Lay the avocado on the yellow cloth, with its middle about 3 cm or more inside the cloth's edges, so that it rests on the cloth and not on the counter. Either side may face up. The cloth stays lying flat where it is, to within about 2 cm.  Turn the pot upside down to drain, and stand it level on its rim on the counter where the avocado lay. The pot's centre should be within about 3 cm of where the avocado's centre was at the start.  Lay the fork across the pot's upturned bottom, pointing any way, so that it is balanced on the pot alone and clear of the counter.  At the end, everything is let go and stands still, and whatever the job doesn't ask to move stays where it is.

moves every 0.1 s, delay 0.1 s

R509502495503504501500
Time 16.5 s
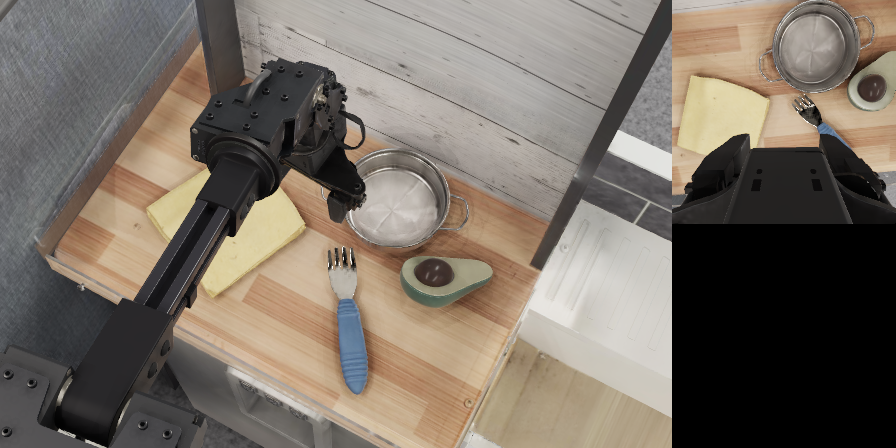C567 R492683334506600504416503555051

R515505489506507503500
R520505487509512504500
R521506486510514505500
R521507486510514506500
R521508485510514506500
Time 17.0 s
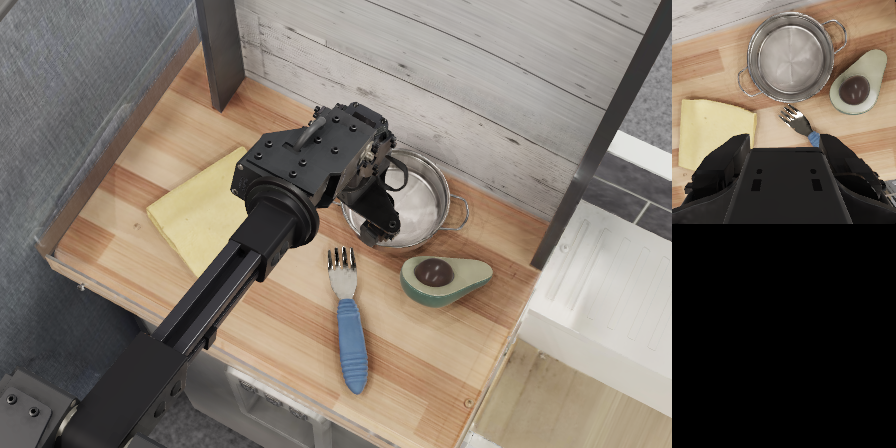C567 R499684330503599517426491567051

R521510485509514507500
R521510486509514507500
R520513486509514508500
R520516486510514509500
R519517486509514509500
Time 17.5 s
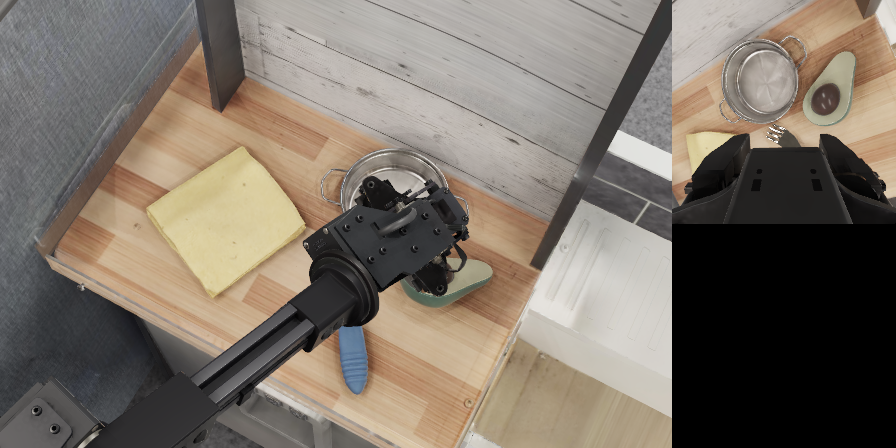C567 R509688325498593536445469578051

R519517485508514510500
R511512490504508507500
R509512492504507506500
R507513494506507507500
R507515493504507507500
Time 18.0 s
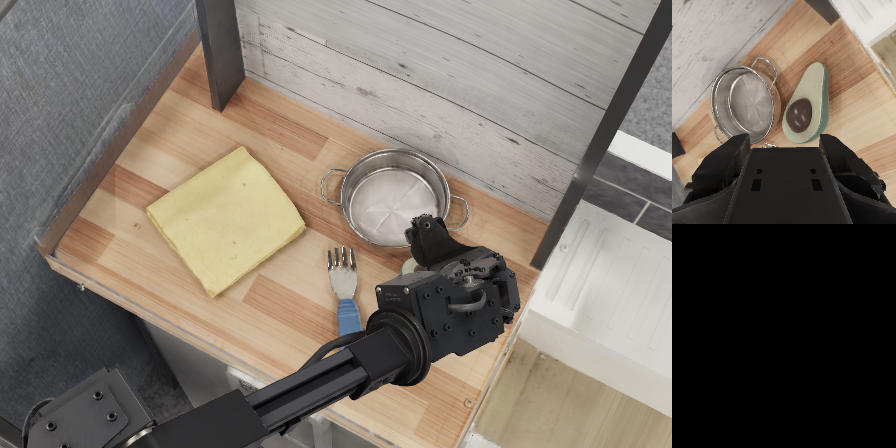C567 R516692321494587549463453580051

R505511494502505505500
R502510497502504504500
R500510499503504505500
R500511498503504505500
R500511497502503505500
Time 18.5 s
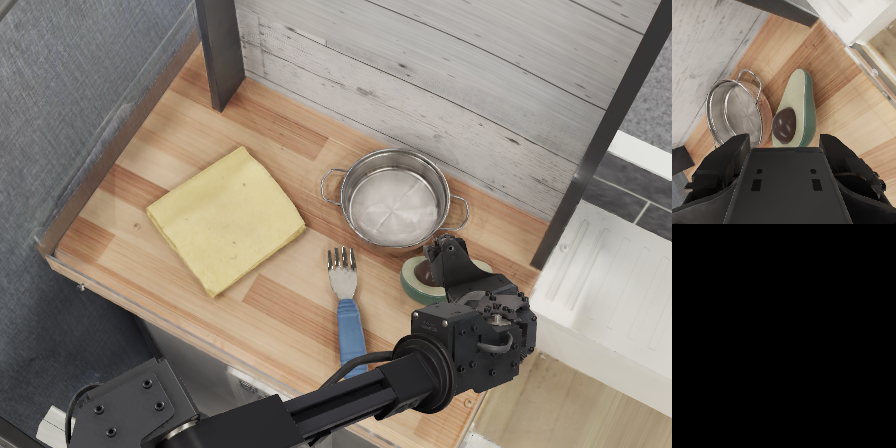C567 R519696320492583554473446580051

R500511498502503505500
R499510499502503504500
R498507498501502503500
R497505499
R498503500
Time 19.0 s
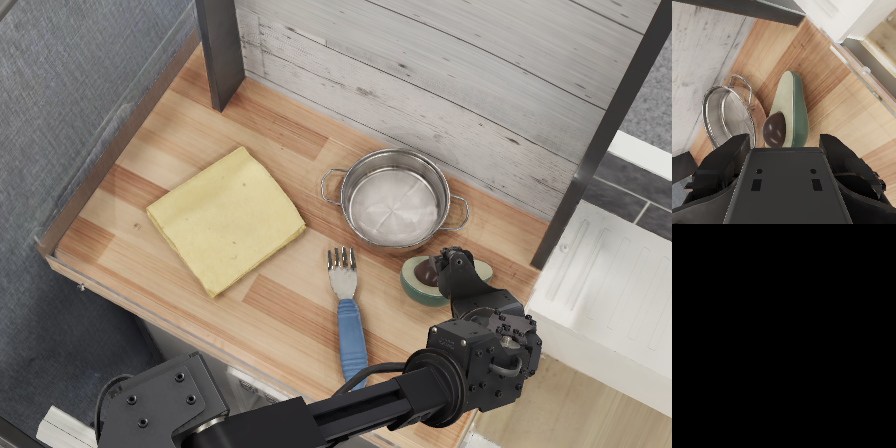C567 R519699319490581557480442579051

R498503500
R498504500
R497504501
R498502500
hold
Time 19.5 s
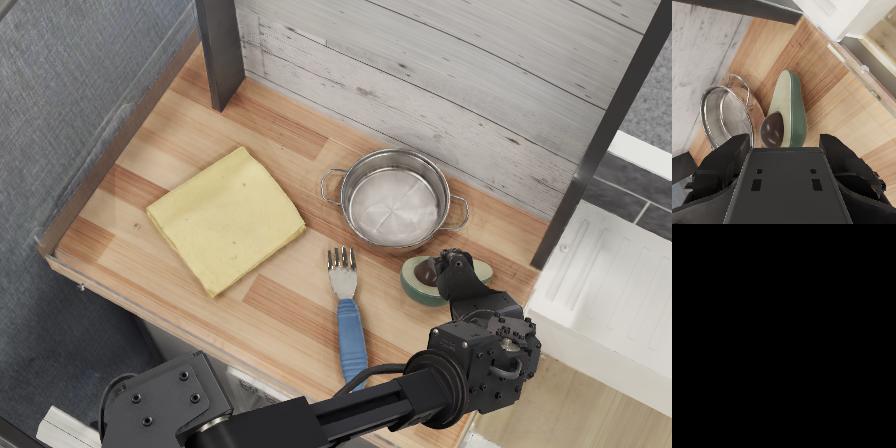C567 R519700319490581557480442579051

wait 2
R498507507
R496512512
R495513511
R494510512
R496505508
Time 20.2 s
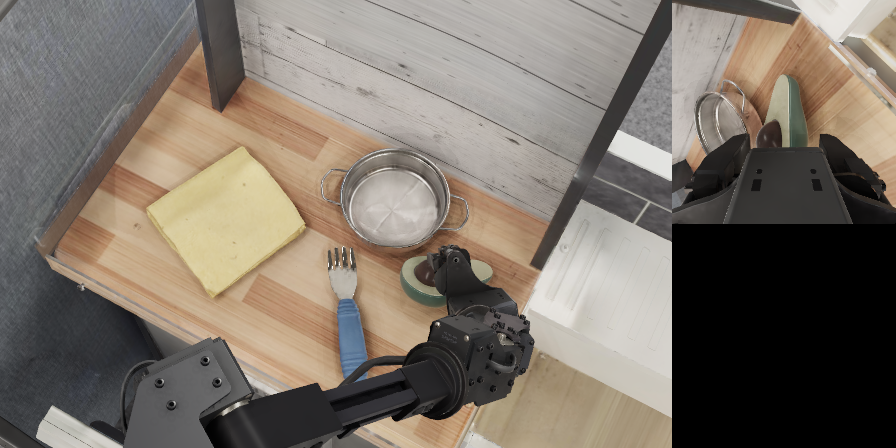C567 R519704322491581558482442579051

R498505506
R499504507
R499505507
R499505507
R499505507
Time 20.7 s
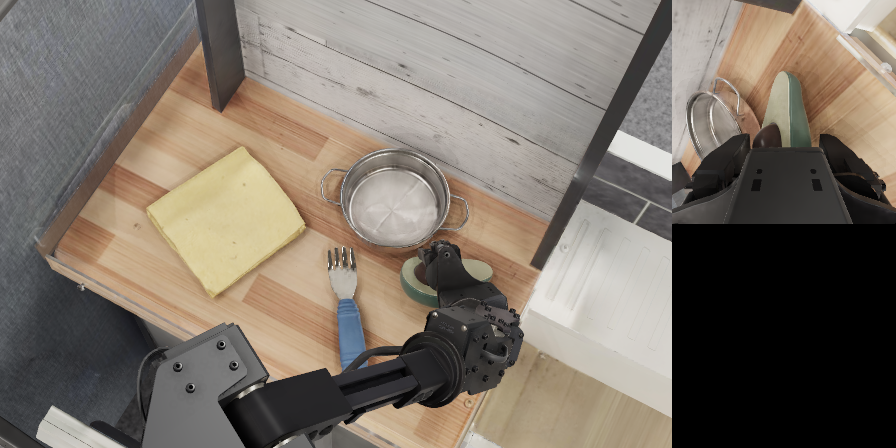C567 R517707324490581557483442580051

R499504506
R500502505
R500500505
R501500504501499499460
R500500503501499499460
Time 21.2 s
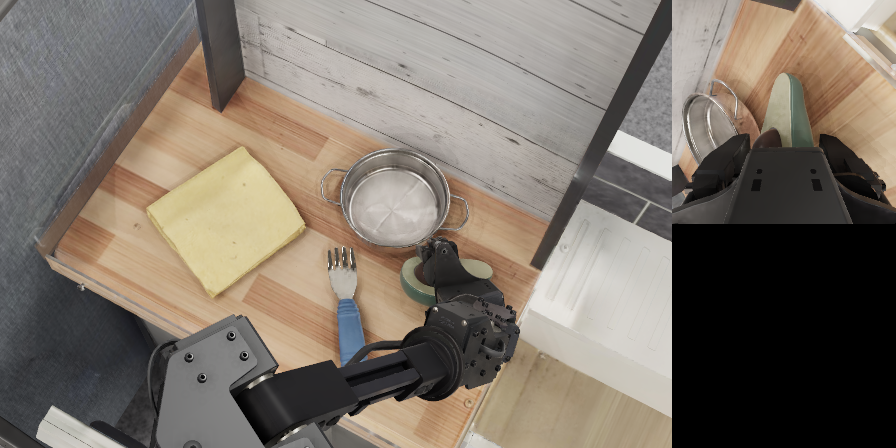C567 R517709325489581557482442579046

R500500502500500500460
R500500501500500500460
R500499502500499500460
R500500502500499500460
R500500501
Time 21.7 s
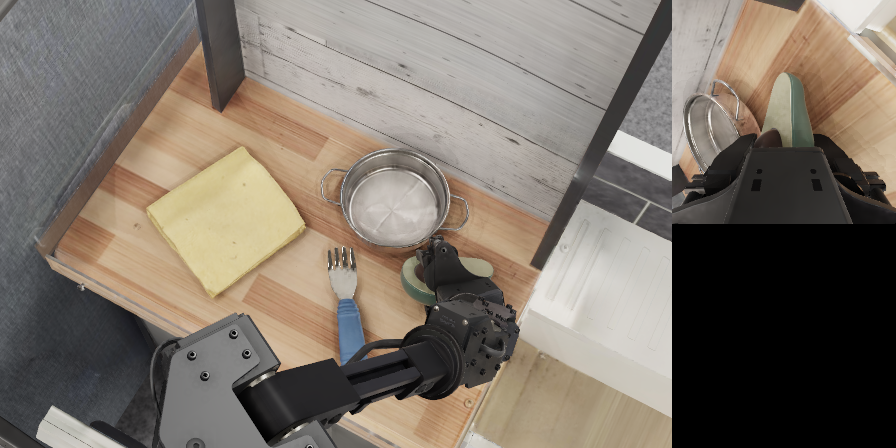C567 R517709326489581558482441579040

hold
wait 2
R499488495
R498477490500499500490
R485469494500495499490
R471463500500493498490
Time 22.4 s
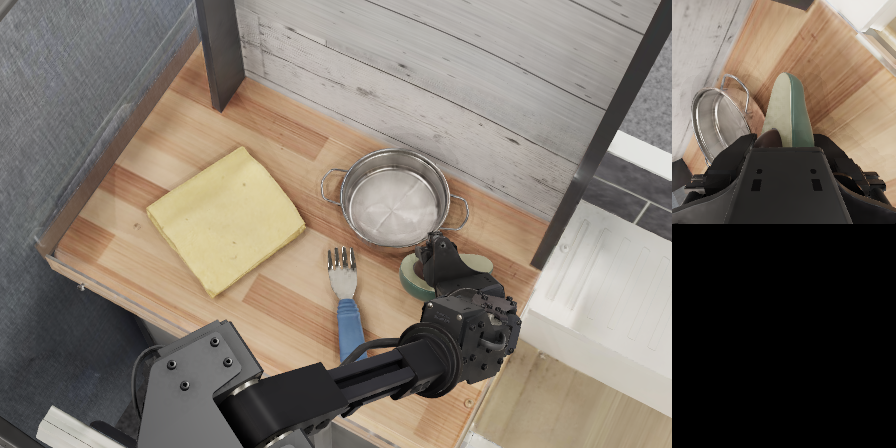C567 R516704325489581557480442579040

R466471503500494499490
R463480509501492499490
R469488507501492499490
R468493508500493499490
R465495511500494500490
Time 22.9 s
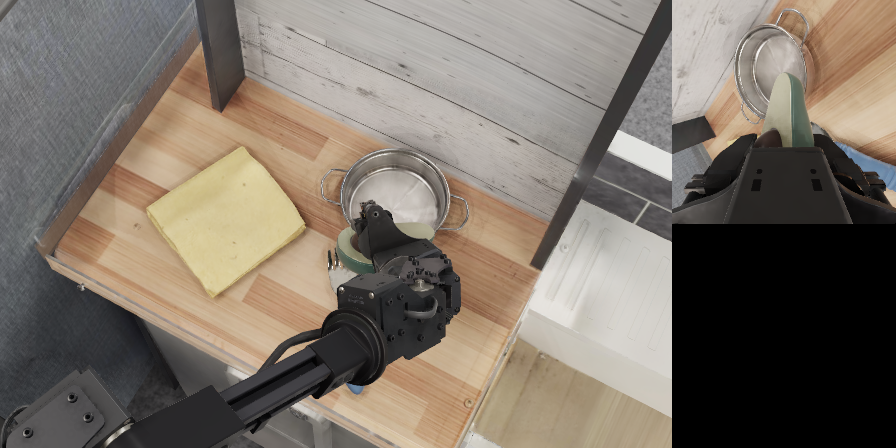C567 R502694327484581556472442576040

R465496511500493500490
R466501511500493499490
R464504512500493499490
R466506510500493501490
R467510511501493501490
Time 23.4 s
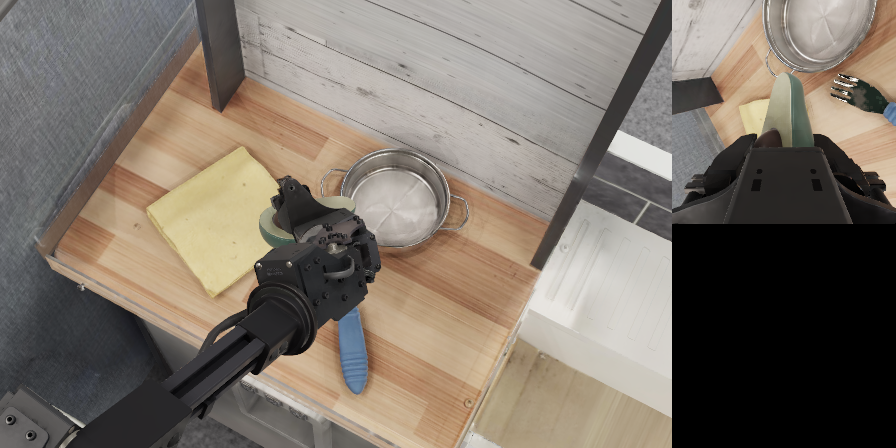C567 R485694332478582553464443574040

R469515511500494500490
R470516509499494500490
R480512504499495501490
R487511505499496501490
R490512507500497500490
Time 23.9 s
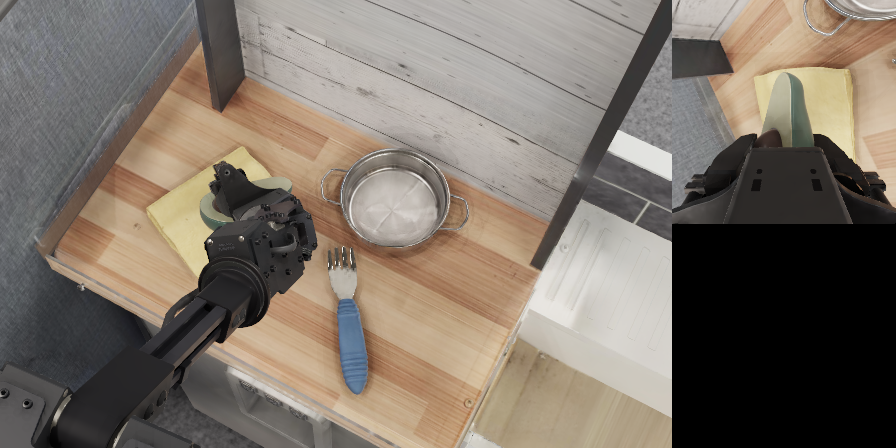C567 R473699338473581553459441569040

R490512507
R491510505499498501490
R493508504500498501490
R496504503
R498504502
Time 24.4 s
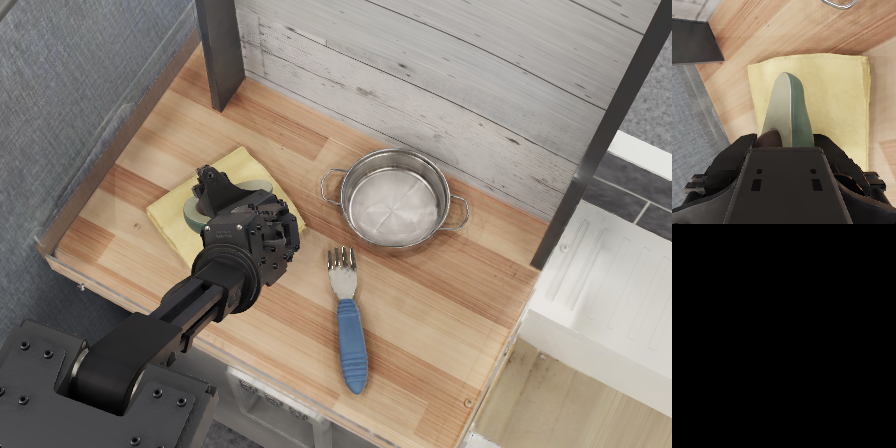C567 R469705339470581550457441569040

R499505503
R498506503
R498506503500499500490
R499505502
R500503501
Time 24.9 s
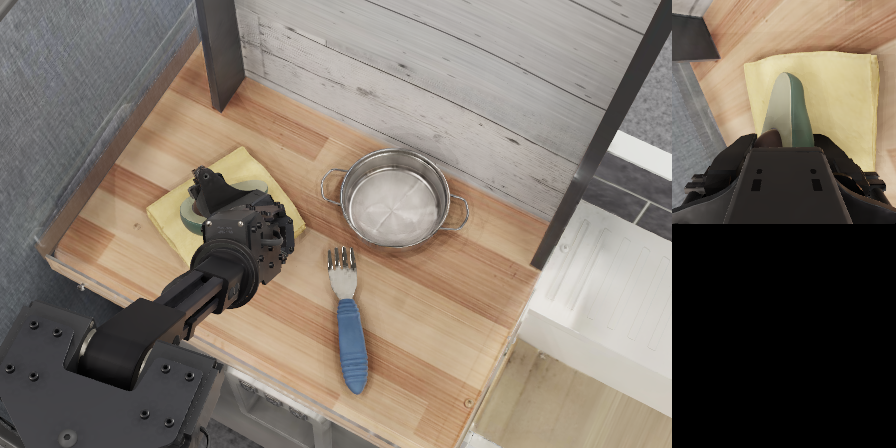C567 R468707340470581550456441568040

hold
hold
hold
R500500501500501500514
R500501500500500500511
R500501500500500500509
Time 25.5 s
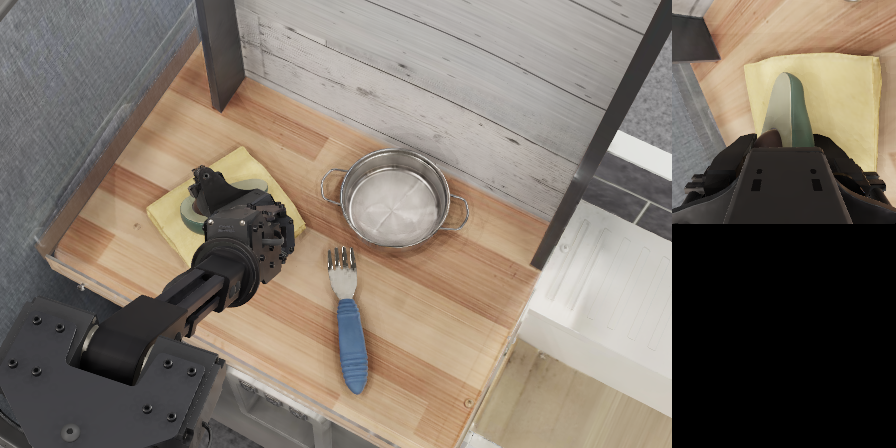C567 R468708341470581551456441568044

hold
hold
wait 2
R505491492
R509481484
R514474488499502497500
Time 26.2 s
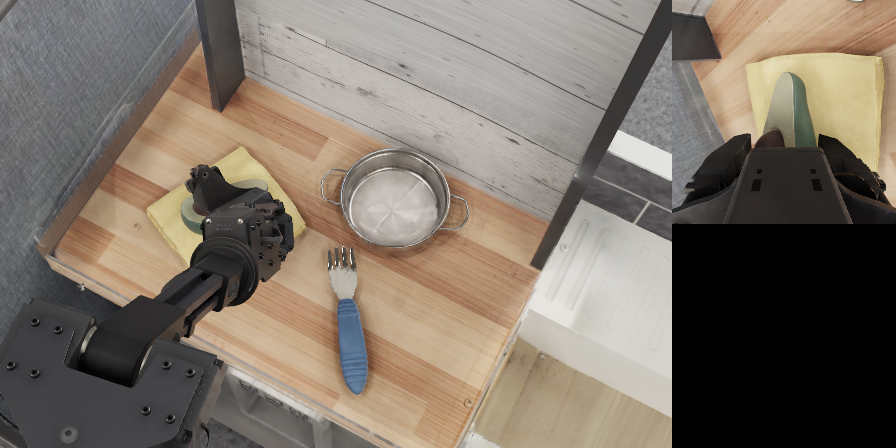C567 R469706340470581550455442567049

R519471493498506495500
R514479501496508491500
R509489506494510487500
R507495509494510486500
R502499509494508486500
